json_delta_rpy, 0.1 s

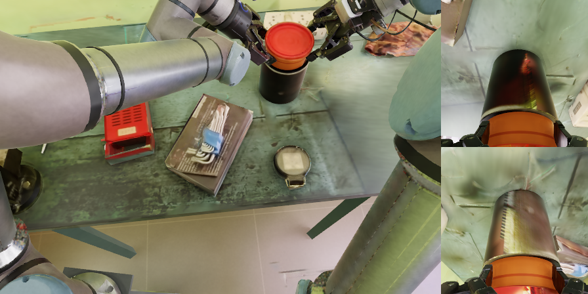R 643 -135 162, -12 72 -68, -98 -17 -1, 75. L 628 -47 162, 12 -66 -74, 98 17 0, 78. Camera 62 -8 760, 43 8 -90, 11 -99 -4

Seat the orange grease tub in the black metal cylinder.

{"right": {"position": {"x": 0.0, "y": -0.3, "z": -1.0}, "grip": 0.44}, "left": {"position": {"x": -0.1, "y": 0.3, "z": -1.2}, "grip": 0.46}}
